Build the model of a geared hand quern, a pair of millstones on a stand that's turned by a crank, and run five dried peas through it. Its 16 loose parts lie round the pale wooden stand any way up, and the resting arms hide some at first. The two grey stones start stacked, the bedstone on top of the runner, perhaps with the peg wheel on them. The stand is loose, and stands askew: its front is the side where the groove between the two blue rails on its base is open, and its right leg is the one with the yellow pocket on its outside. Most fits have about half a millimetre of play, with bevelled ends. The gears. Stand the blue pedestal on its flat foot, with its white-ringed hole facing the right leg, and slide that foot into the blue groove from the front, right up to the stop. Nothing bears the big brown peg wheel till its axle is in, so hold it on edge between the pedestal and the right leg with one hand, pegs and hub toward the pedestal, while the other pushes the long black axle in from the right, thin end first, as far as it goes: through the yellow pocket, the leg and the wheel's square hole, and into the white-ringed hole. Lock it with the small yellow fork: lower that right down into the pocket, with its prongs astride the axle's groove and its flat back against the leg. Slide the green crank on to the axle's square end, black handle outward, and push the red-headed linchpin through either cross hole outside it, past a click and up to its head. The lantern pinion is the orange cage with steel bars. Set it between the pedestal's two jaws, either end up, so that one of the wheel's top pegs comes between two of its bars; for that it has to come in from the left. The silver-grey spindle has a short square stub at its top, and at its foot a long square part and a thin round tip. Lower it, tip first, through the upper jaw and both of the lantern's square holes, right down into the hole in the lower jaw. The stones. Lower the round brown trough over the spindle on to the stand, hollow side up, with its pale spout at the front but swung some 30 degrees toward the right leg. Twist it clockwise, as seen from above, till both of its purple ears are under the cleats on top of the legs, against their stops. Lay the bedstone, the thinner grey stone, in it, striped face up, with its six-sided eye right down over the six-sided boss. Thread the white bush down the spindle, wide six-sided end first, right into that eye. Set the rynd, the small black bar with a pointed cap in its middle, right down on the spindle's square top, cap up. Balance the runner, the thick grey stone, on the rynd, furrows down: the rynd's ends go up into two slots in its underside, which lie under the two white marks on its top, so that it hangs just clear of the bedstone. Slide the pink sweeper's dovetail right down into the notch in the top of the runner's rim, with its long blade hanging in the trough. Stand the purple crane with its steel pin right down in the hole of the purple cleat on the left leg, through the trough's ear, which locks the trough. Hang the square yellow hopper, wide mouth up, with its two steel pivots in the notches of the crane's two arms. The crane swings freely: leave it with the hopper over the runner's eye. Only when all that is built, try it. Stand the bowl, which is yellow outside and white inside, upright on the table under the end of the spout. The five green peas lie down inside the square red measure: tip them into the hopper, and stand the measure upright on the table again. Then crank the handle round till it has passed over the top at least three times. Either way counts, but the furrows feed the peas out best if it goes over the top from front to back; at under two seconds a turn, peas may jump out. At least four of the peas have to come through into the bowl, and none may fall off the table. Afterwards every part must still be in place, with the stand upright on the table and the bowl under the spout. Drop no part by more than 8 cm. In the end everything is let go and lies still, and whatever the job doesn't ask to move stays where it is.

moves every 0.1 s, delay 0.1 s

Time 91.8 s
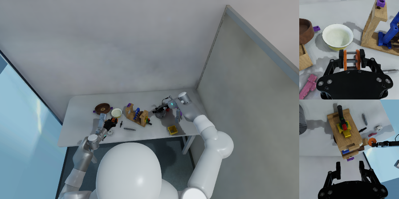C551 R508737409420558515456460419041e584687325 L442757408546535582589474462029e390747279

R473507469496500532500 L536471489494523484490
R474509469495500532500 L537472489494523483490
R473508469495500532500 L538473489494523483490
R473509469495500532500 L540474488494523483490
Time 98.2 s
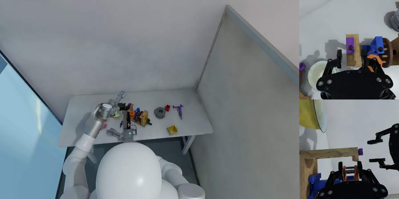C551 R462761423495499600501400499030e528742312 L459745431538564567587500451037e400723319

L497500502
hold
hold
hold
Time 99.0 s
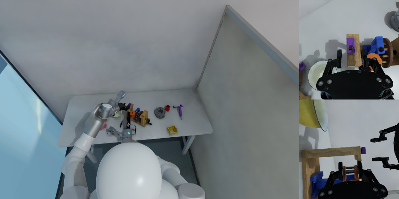C551 R462760423496499600501400499030e526741312 L458745432538564567587500451037e400722319

hold
L501502502
L503505505
L507510509
L509513512501500500500
L508511510
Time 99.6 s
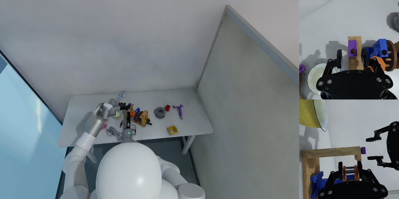C551 R462760423496499600501400499030e526741312 L460749436537564568587500451037e402721320

L506508507
L504503504e501494504
L502501501e499495502
R501501501 L499500500500500501464
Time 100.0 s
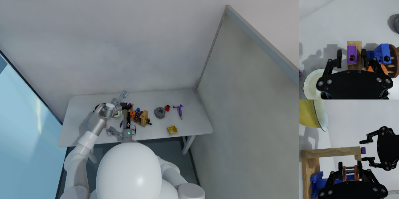C551 R462760423496499600501400499030e526741312 L461750437538564567587500451030e403720322

R503501501 L499500500500500501464
R504501502500500499490 L500500500500500501477
R506501503 L500500500500500501484
R506501505 L500500500500500500484
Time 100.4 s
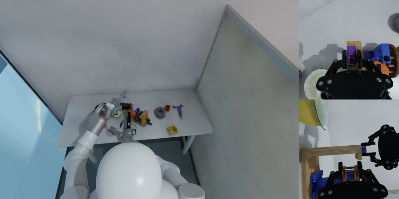C551 R464761424497499600500400499030e527741312 L461751437537564567587500451018e403720322

R506501506 L500500500500500500483
R506500507
R508501508e505495507
R508501507e505495507
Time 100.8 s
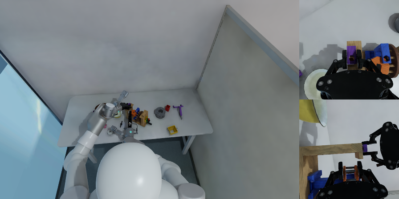C551 R466761426496499600501400499030e528740314 L461751437537564567587501451018e403720322

R507499506
R504500503 Le496495501
R505501502 Le496494501
R507501501
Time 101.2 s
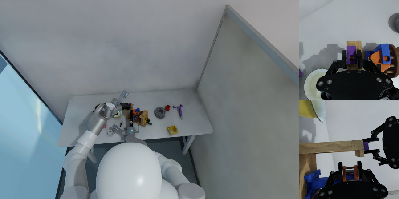C551 R468761428496498600500400498030e530739315 L461751437537564567587501451018e402719322

R505501500
R503502498
R505502497
R505502497
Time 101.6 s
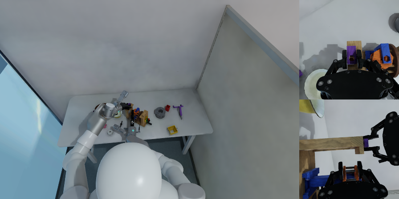C551 R470761428496498600500400498030e532740315 L461751437537564567587501451018e402719322

R503502498
R501502499
R501503499
R500502499
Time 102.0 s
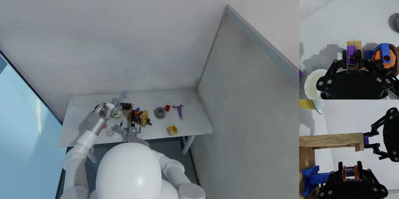C551 R471761427496498600501400498030e533740315 L461751437537564567587501451018e402718322

R500502499
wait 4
R500500500
R499500501
R498499501
R498499501
hold
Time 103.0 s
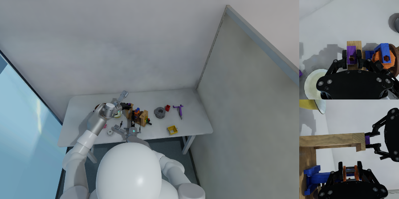C551 R470761427496498600500400498030e533740315 L461751437537564567587501451018e402718322

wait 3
R500499501500500500514 L500500500500500500514
R500499500500500500508 L500500500500500500512
R500500500500500500506 L500500500500500500510
hold
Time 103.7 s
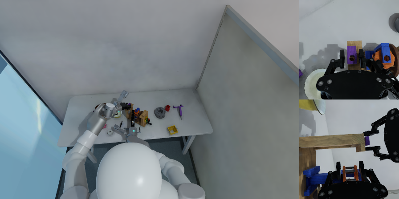C551 R470761427496498600500400498038e533740315 L461751437537564567587501451028e402718322

hold
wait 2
R499500497 L498497497
R499500493 L497495495
R500500483500498502500 L494493487499503502500
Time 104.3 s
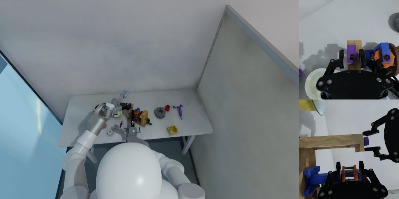C551 R470760425496498600501400498038e536742313 L460749435537564567587501450028e399717321

R501501474501497504500 L492492479498507505500
R506499467501492510500 L491497474496515511500
R510494463501487516500 L492503472495522516500
R525486466502483519500 L490509473494525518500
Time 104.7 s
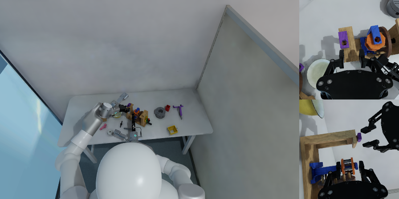C551 R473758412481495598519402499038e553745307 L459750423542575551570509429028e394708322

R532479469503479520500 L489514475493526519500
R546476476504479517500 L489520476493526519490
R553475480504479514500 L492522476493527518490
R560482485503482510500 L493528476492527517493
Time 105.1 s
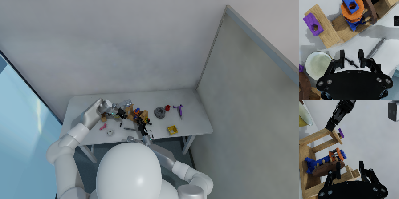C551 R491749403453483587542409505038e580741297 L456759412536590524533512406020e397696326

R562487487502485508500 L493532478492527517500
R560497487502488507500 L494535479492526516500
R557503488502491506500 L496536480492525516500
R543509492500495504500 L497529486494518512500
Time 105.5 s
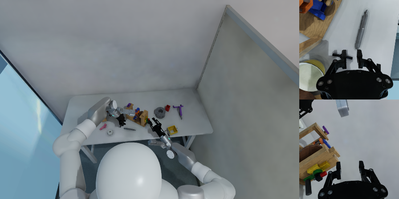C551 R514747398441475577551414511038e595733290 L453773403520598503495504400019e406693330

R529507495500498502500 L499520491496512508500
R513504497 L499510496498506504500e513496504
R506503500 L501504498e507494502
L498499501
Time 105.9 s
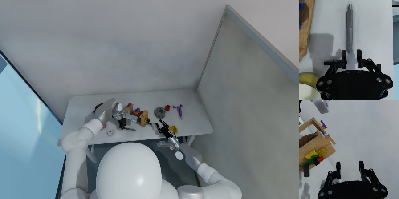C551 R519749397440475576551415512038e598730288 L453777402515599499487501401019e412693332

hold
hold
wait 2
L507500499500501503500
L512500498501501506500
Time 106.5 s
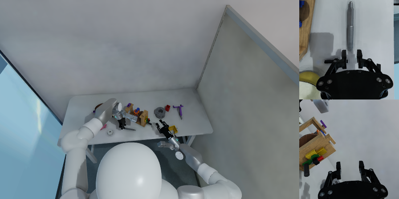C551 R519749398441475576551415512038e598730288 L454777401513599499487500401019e413692332

L515499498501501506500
L508499499501501504500
L506499500501501503509
L505499500501501503509e512491502
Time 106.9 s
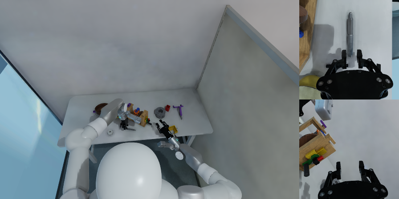C551 R519749398441475576552415512038e598730288 L458777401507600500486501401021e418691333

L508500499501501504506e514490502
L504499501501501505500
L507499500501501504500
L506499500501500503500
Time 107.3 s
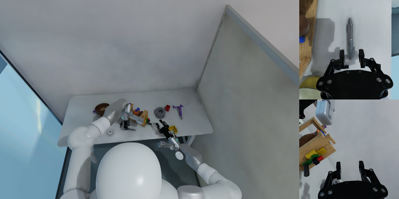C551 R519749398441475576552415512038e598730288 L461777401501600500484501401027e422689334

L504499500
hold
hold
hold
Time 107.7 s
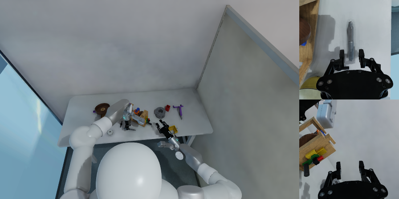C551 R519749398441475576552415512038e598730288 L462777401501600501484501401027e423689334

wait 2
L500504500
L500507500
L500513499
L500517499
L500517499
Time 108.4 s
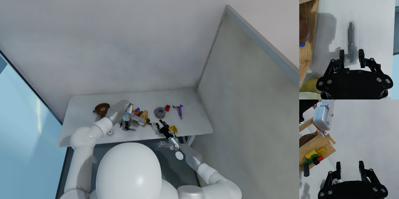C551 R519749398441475576552415512038e598730288 L462781401500600501485501401027e424691334

L500515499
L500510499
L501507499
L501503500500501500473e505498500
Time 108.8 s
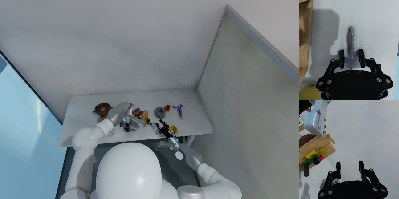C551 R519749398441475576552415512038e598730288 L461785401500600501485501401027e425693334

L501502500500501500473e504496500
L499499501500501500484
L500499501500500500490
L500500500500500500490
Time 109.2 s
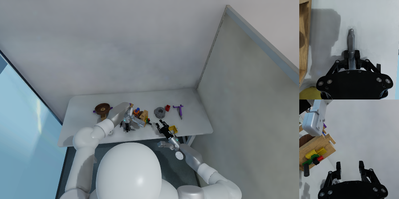C551 R519749398441475576552415512038e598730288 L461785401500600501484501401011e426693334

L501500500500500500490
L500497500
L500494500
L500484500
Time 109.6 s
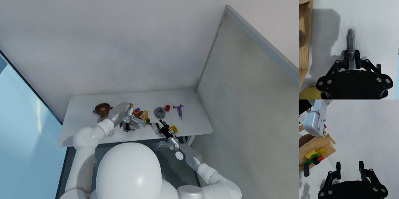C551 R519749398441475576552415512038e598730288 L462783400500600500484500401011e426691334

L500477500
L500477501
L500482500
L500490500
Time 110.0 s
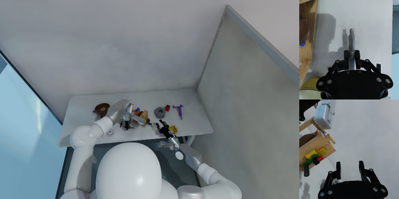C551 R519749398441475576552415512038e598730288 L461776401500600501484501401011e424687334

L501497500
L500500500
hold
R497499500497499504486 L508497495497498497490
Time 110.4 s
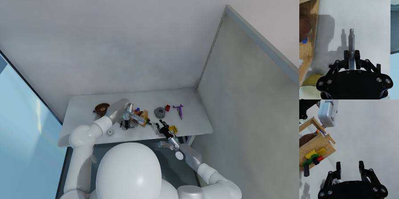C551 R519749398441475576552415512038e598730288 L461775401500600501484501401011e424686334

R494498501494499507486 L516494490495497495490
R487495502489497514490 L529486483492494490490
R482493503484496520500 L539481476488491485490
R478491503482496522500 L538476475486489480490
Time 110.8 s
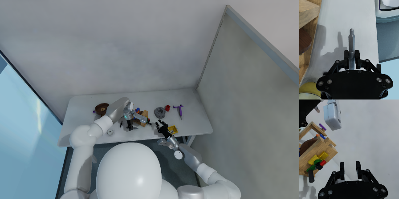C551 R516748399443477579566430527024e597732289 L473770393515598489492490401011e422687334

R477491502481495523500 L533475477486487477490
R477491503481495524500 L521476482487487475490
R477491503481496524500 L513477485488488473490e459507493
R476491503481496523500 L501479491489487472490e454511489
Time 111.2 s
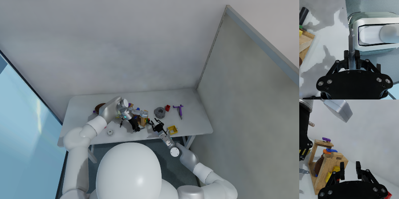C551 R507745401446482582582468547024e594734290 L485759385553582478502473404011e412690332

R477491503481495523500 L493482494491487474490
R477490503481495524500 L488484498490485473490
R477490503481496524500 L485483500490486473490
R477490503481495524500 L479486503490485474490
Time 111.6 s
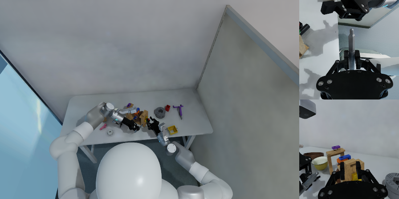C551 R499743402446489584583513555024e590738291 L482751384584551483507459409011e396698325

R477490503481495523500 L478487505489484473490
R478490504481496523500e481514502 L476489508489484474490
R477489503482495524500e479515502 L475491509488484475490
R478490503481496525500 L475491510487483476490
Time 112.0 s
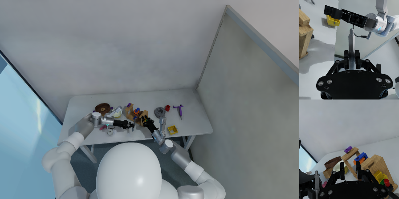C551 R489740404443496582564560547024e582743293 L472743388600508503507441420011e385711314

R478491504481496524500 L475493512487482477490
R479491503482496522500 L477494513486482477490
R482492504483496521500 L478495513486482478490
R486493503488497515500 L481496513486482479490
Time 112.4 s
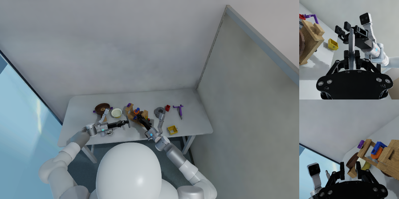C551 R481737405439500579539587530024e575747294 L462739395592478531504425434011e381720305

R491496502492498510500 L484496514485482479490
R495498501496499505500 L489497514484482479490e498525476
R498498501 L493498514485482479490e501525476
R499499500 L498498514485481479490
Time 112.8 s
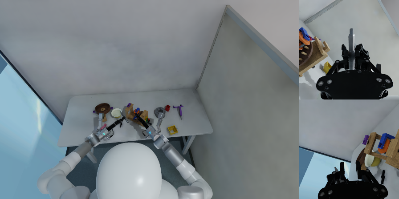C551 R479736405438501579533591525024e572748294 L457737401573463558496414450011e381728298

L504499513485481480490
L511498511485481479490
L516499512486481479490e535541484
L523500510488482479490e550545486
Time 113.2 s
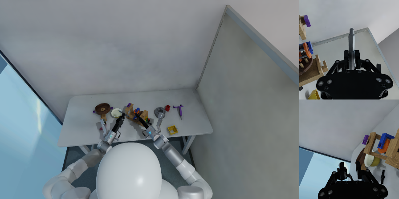C551 R479736405438501579533591525024e572748294 L460736408540461583483408465011e389739293

L523501510489481479490
L522500507492487484490
L518498504495493489490e541520493
L506500503497496495490e525513491
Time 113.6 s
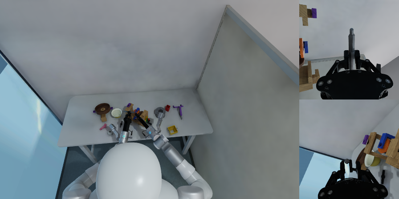C551 R479736405438501579533591525024e572748294 L467736412514464592469410470011e405750290

L501503500498498498490
hold
hold
hold
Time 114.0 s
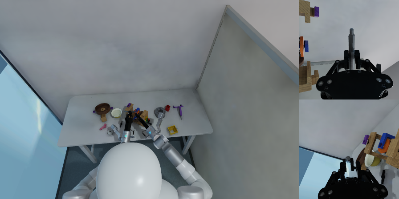C551 R479736405438501579533591525024e572748295 L467736412512465593468410471011e409753289

R498499502
R496498505
R494499508500498500500
R493500509
R494500508
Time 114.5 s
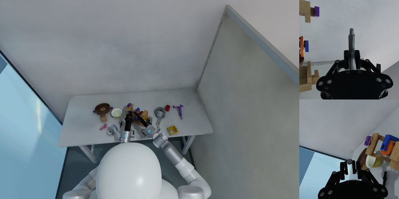C551 R477735409437500578532591526024e570748297 L467737412512466593468410471011e410753289

R495500504
R495501504
R495501505
R494500505500499500500
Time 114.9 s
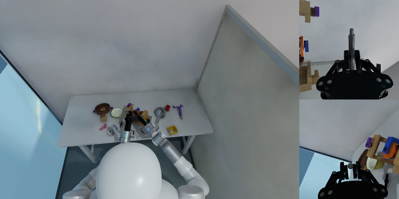C551 R475735411437500578532591526024e568748299 L467736412512466593468410471011e410753289

R496501503
R497501502
R498502502
R498501501500499500476
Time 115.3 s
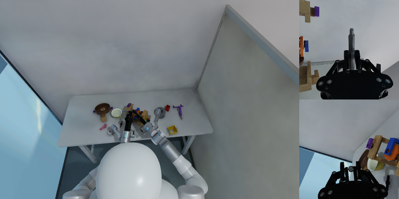C551 R474735412436500577532591526018e567747301 L467736412512465593468410471011e410753289

R499501500500499500476
R499501500499500500487
R499501499499500500489
R499501499500500500489
